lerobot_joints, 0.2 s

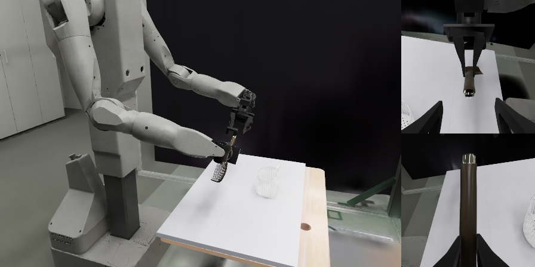R joints -20 -10 16 58 8 1 82, 573 -25 208, -9 91 -40, 98 2 -19, 16. L joints 23 26 -30 -69 11 8 75, 585 79 281, -5 -90 -43, -98 -3 18, 54. Torso joints -205. Base. Camera 844 -1145 715, -31 89 -34, 94 33 0
{"right_j1.pos": -19.5, "right_j2.pos": -9.7, "right_j3.pos": 15.9, "right_j4.pos": 57.7, "right_j5.pos": 8.2, "right_j6.pos": 1.3, "right_j7.pos": 81.7, "right_grip.pos": 18, "left_j1.pos": 22.7, "left_j2.pos": 26.1, "left_j3.pos": -29.8, "left_j4.pos": -69.5, "left_j5.pos": 11.3, "left_j6.pos": 7.6, "left_j7.pos": 74.8, "left_grip.pos": 60, "t1.pos": -205.0, "forward.pos": 0.0, "left.pos": 0.0, "turn_left.pos": 0.0}

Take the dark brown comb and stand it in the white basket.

{"right_j1.pos": -19.5, "right_j2.pos": -9.7, "right_j3.pos": 15.9, "right_j4.pos": 57.7, "right_j5.pos": 8.2, "right_j6.pos": 1.3, "right_j7.pos": 81.7, "right_grip.pos": 0, "left_j1.pos": 22.8, "left_j2.pos": 24.3, "left_j3.pos": -31.0, "left_j4.pos": -68.3, "left_j5.pos": 10.3, "left_j6.pos": 6.6, "left_j7.pos": 73.4, "left_grip.pos": 49, "t1.pos": -205.0, "forward.pos": -0.1, "left.pos": 0.0, "turn_left.pos": 0.0}
